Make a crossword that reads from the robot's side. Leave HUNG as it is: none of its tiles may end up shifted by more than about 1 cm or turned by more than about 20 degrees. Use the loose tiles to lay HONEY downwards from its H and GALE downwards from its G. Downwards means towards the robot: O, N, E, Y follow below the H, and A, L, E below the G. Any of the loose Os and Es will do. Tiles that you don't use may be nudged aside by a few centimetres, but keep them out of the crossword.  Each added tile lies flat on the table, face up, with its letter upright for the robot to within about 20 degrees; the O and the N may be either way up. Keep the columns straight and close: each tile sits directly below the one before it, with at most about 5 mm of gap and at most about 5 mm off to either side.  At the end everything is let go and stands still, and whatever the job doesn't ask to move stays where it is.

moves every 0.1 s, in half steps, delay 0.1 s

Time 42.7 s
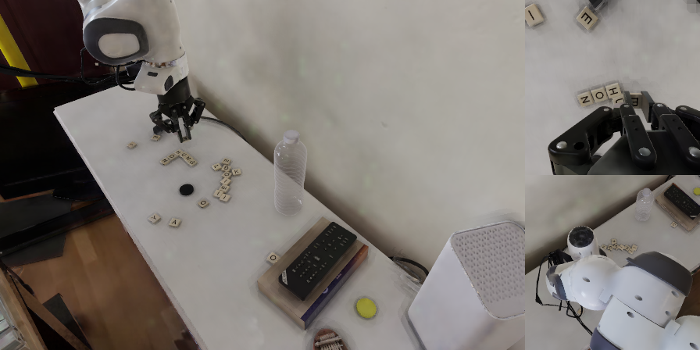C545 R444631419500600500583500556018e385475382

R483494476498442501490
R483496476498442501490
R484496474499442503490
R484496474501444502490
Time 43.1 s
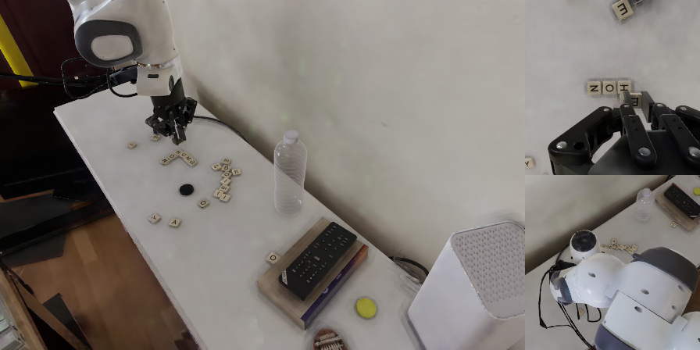C545 R440631417500600500564500577018e386473380

R486494473501444502490
R486494473498444501490
R485494476498442501490
R483496476498442501490
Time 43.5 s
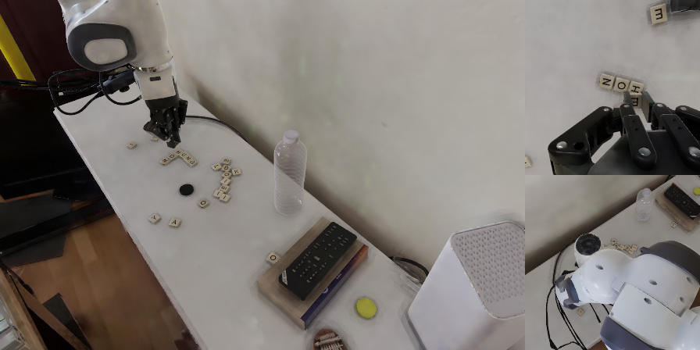C545 R438631414500600500540500592018e388471377

R483496476498442501490
R484496474498444501490
R484496474498444501490
R484496474501444502490
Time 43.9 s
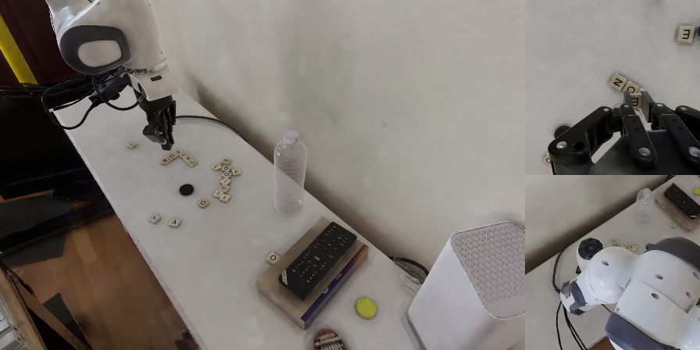C545 R435631412501600500512500599018e390469375

R485496476501444502490
R486496473499444503490
R486496473498444501490
R485496476498444501490
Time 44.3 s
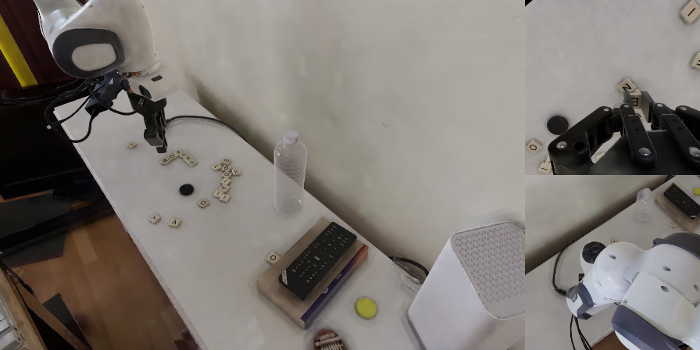C545 R432631409500600500484500599018e392468373

R483498476500444500490
R485502478500442500490
R487506477498442501490
R492514479498444501490
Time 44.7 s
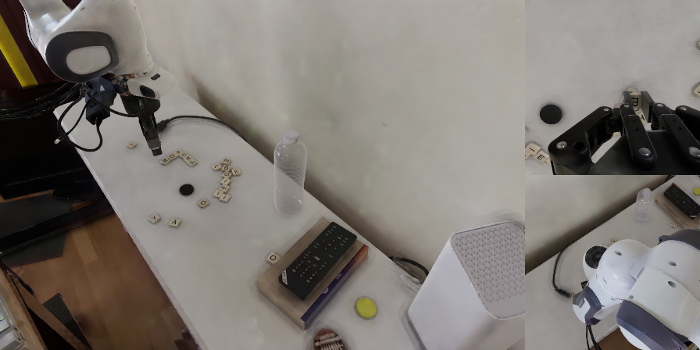C545 R429631407500600500457500590018e393467371

R496518482498448501490
R497518486500460500490
R500522489498468501490
R503528490498470501490
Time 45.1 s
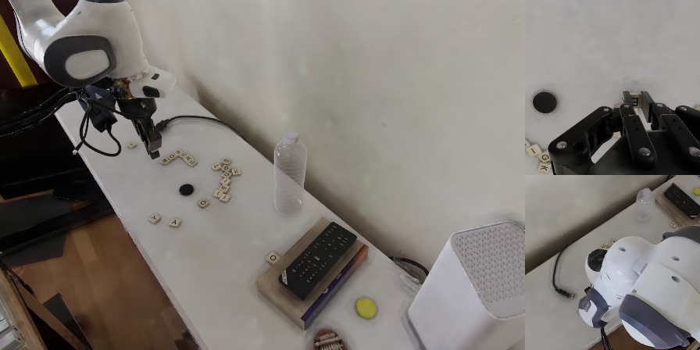C545 R427632405500600500438500579018e395467370

R504530492498472501490
R504532494498476501490
R506532493498480501490
R507528495500486500490
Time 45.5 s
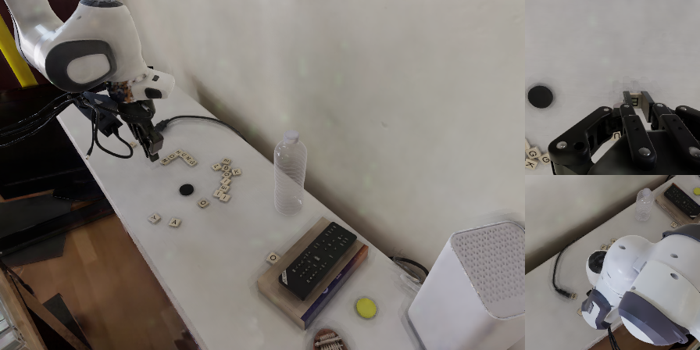C545 R427633405500600500429500571018e396468370

R509524497500492500490
R510520498
R510518498
R510516498
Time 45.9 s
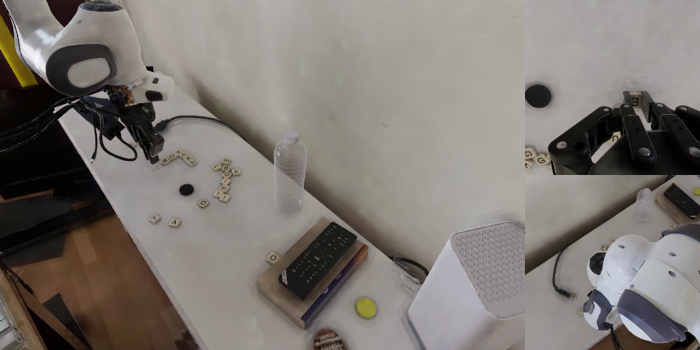C545 R427634405501600500428500569018e397469370

R510516498
R510516498
R507512502
R503508503
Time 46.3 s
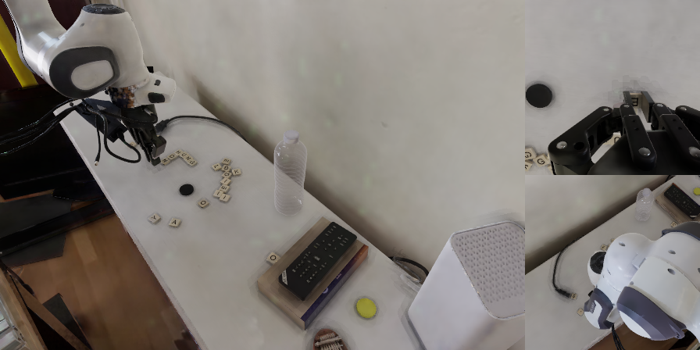C545 R428636404500600500427500568018e398470371

R501504504
hold
hold
R497496499
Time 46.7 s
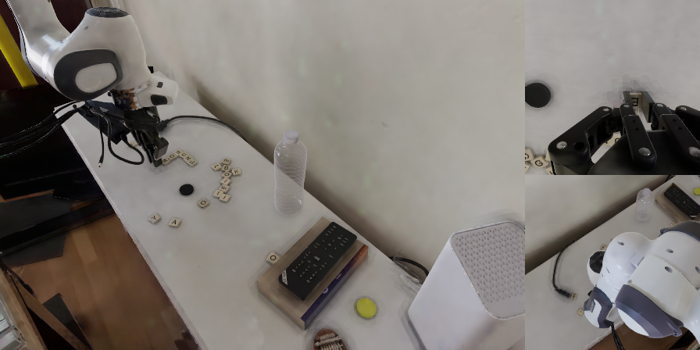C545 R428637405500600500427500568018e399471371

R497496499
R497496499
R497496499
R497496499
R497496499
R497496499
R497496499
R497496499
R497496499
R497496499
R497496499
R497496499
R497502499
R499510498
R499514498
R502516499
R502518499
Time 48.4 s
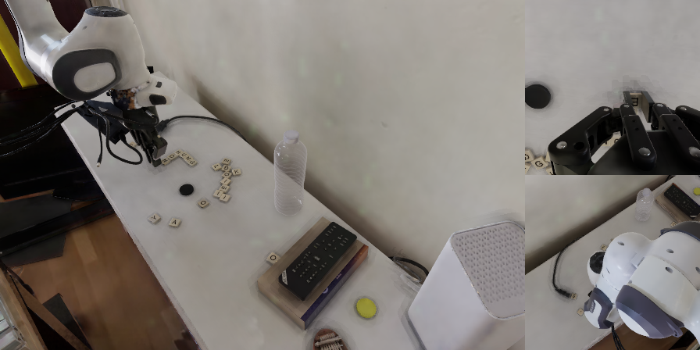C545 R427637404500600500427500568018e399471371

R503520501
R503520501
R503520501
R503520501
R503520503
R503520503
R504514505
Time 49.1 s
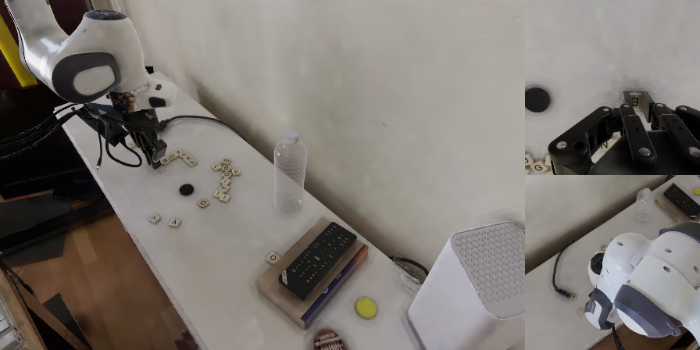C545 R427638404500600500427500568018e399472372

R504510505
R504504505
R504502505
R504500505
